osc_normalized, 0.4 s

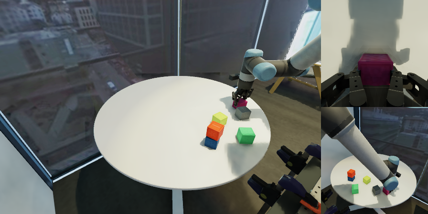R 583 -273 32, 0 0 -100, -22 -98 -1, 42. Camera 194 535 569, 69 -44 -57, -57 -82 -5

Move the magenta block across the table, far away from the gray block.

[-0.006, 0.025, 0.240, 0.000, 0.000, 0.000, 0.95]
